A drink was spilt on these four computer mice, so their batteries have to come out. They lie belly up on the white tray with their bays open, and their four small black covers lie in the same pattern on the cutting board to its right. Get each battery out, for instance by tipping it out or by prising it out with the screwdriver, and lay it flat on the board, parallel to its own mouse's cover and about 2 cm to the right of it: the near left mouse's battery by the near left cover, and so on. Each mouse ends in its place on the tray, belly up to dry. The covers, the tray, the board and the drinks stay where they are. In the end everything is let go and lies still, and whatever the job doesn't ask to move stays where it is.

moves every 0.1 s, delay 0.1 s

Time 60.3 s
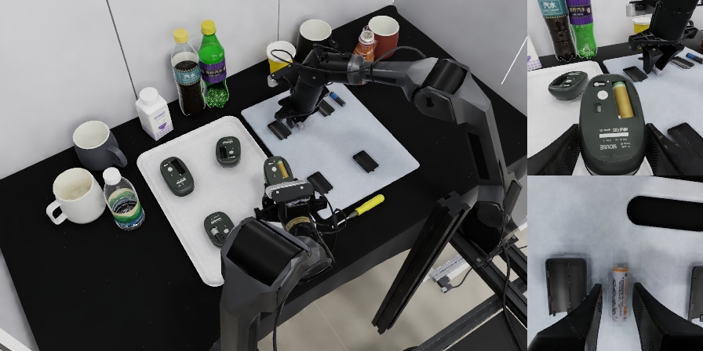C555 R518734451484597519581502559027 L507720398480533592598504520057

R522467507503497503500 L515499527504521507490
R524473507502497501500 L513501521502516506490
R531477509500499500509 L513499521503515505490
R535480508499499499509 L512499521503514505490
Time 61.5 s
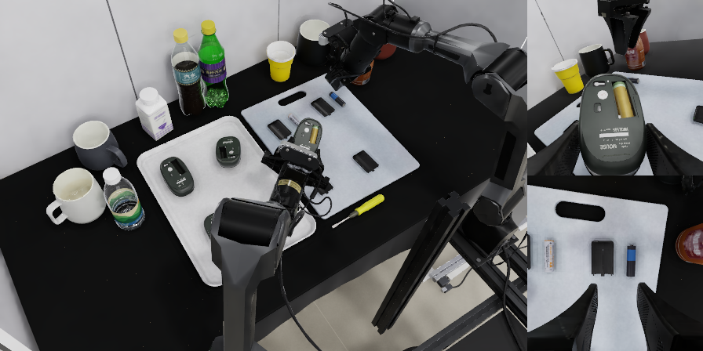C555 R545711462480594526580501560035 L520716420528521593591526467057

R540482506501501501500 L510501521504515509490
R533485504 L508502518503512507490
R520491500 L508502519504513509490
R509498496 L509503521505515510490
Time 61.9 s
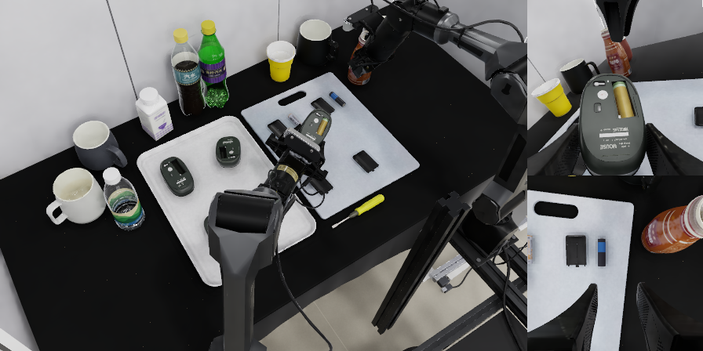C555 R556704465479593529581500559035 L524715426542520589581537454057

R504501495 L510504523506516513490
R503501495 L509505523506516514490
R503501495 L505505516504511510490
R503501495 L504506513503509509490
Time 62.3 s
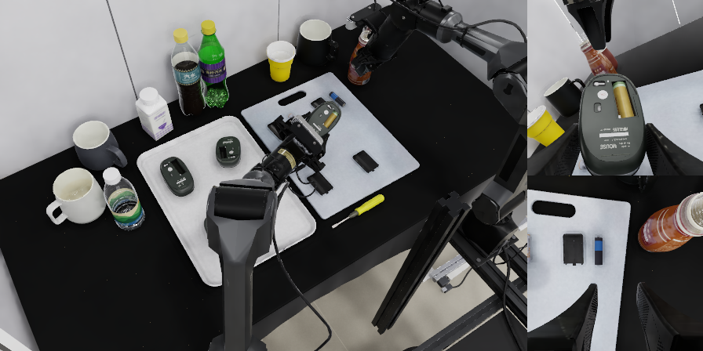C555 R557704465479593528581500559035 L528715434555520581565551444057

R503500496 L503507513503509508490
R502500498 L503508514503508508490
L500507510502505506490
L499507509501504505490
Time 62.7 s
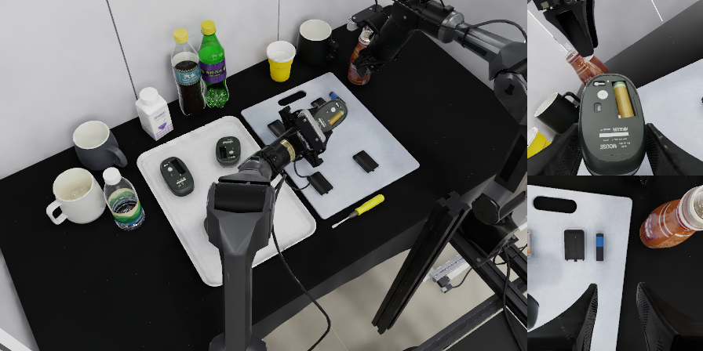C555 R558704464479594527580501559035 L531716437562522575552561440057

L499506509501504505490
L499506510502504505490
L499507509502504506490
L499507509502504506490
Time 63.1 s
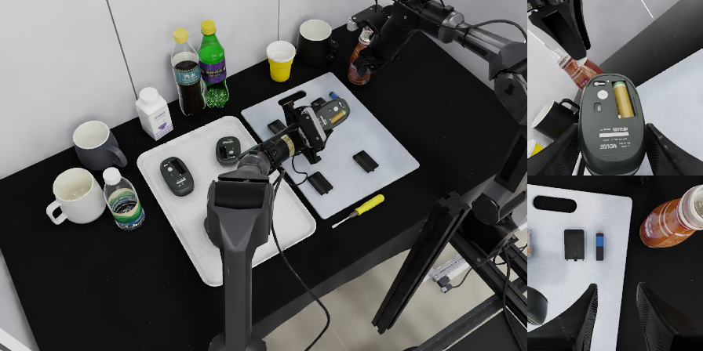C555 R558704464479594527580501559035 L532717439565524572544566439057

L498506508501502504490
L496505506514505517490
L495504504528509531490
L495504503540512543490
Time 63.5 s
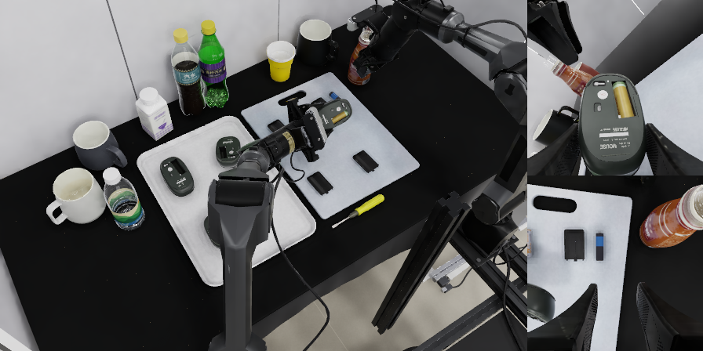C555 R558704464479594527580501559035 L533718441567525570530577443057

L494504503544514547490
L494504503545514547490
L495503503545514547490
L495503504546514547490
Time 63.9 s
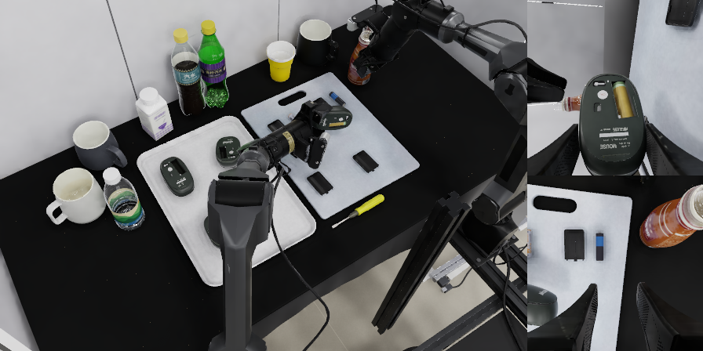C555 R558704464479594527580501559035 L533718441567526570476596488057

L495503504546514547490
L495502503530509532490
L495502503515504516490
L495502503504500504490
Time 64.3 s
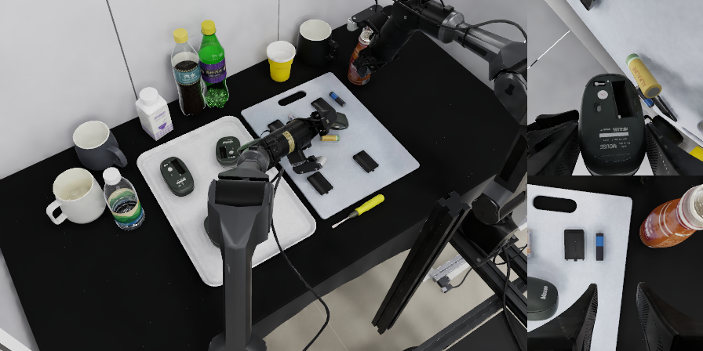C555 R558704464479594527580501559035 L533718441567525570438571534057

L495502503
L495502503
L495502503
L495502503
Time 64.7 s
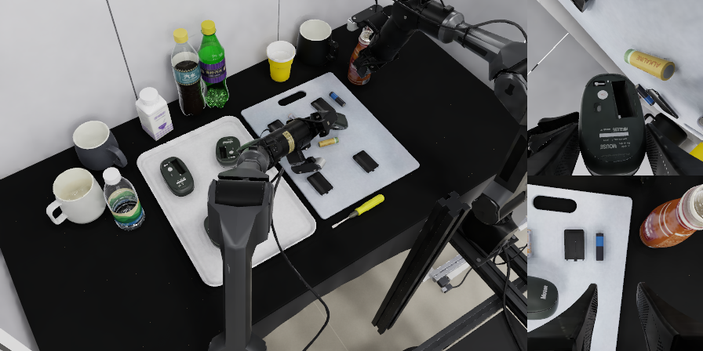C555 R558704464479594527580501559035 L533718441567525570437569536057

L497502502
L498502501
hold
hold
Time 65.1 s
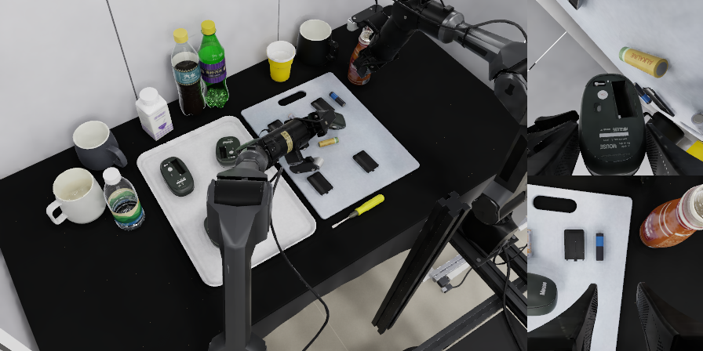C555 R558704464479594527580501559035 L532719441566525570437569535057

hold
L500500500485495484490
L500500500470490469490
L500500500459486457490
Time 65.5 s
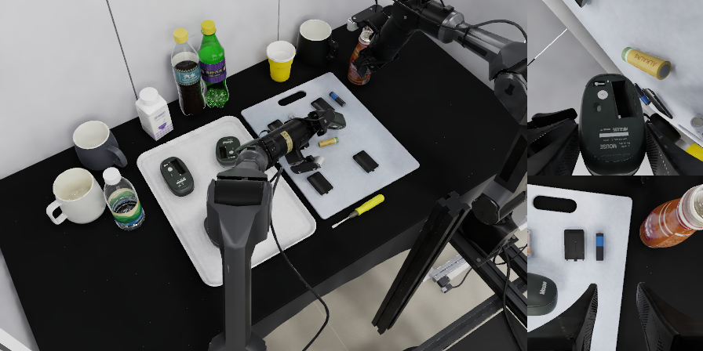C555 R558704464479594527580501559035 L532719441566525570442576527057

L501500500455485453490
L501500500454484451490
L501500500453484451490
L501499500453484450490
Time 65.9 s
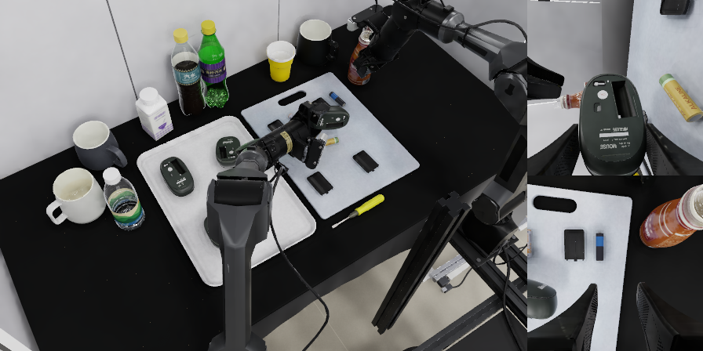C555 R558704464479594527580501559035 L532719442566526571488596477057

L501500499453485450490
L501500499453485451490
L501500499453485451490
L497498491466485460490
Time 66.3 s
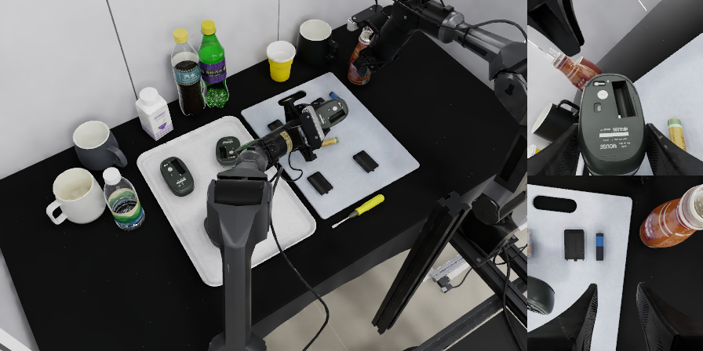C555 R558704464479594527580501559035 L531719442566526571544563436057

L493495483479485470490
L490493476488484478490
L491489473492484481490
L492488472494484483490
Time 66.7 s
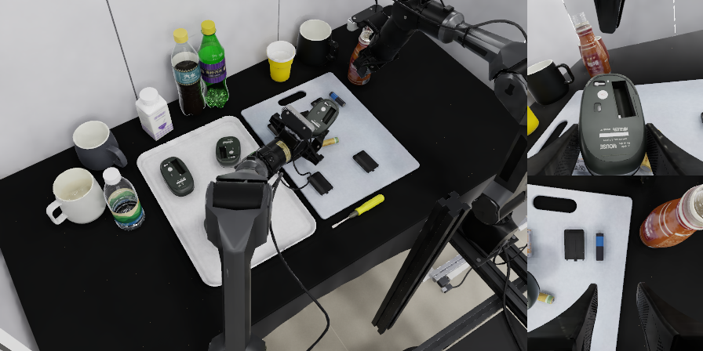C555 R558704464479594527580501559035 L527720437559525577573525436057

L492490471495483484490
L490493469495482486490
L489496468495481487490
L487497467496480488490
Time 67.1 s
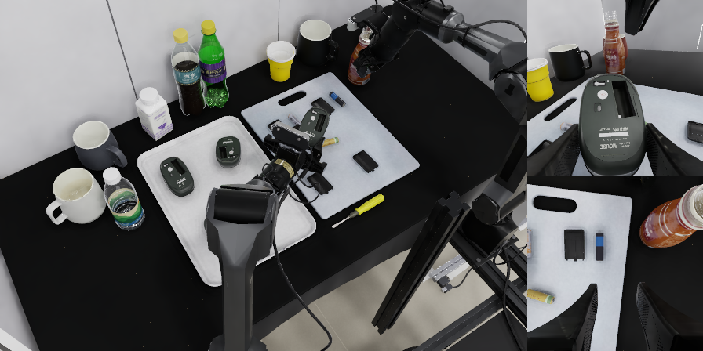C555 R558704464479594527580501559035 L523719428545523587588507453057

L486498466496479490490
L484500465496478492490
L483501464496477493490
L481502462497477494490
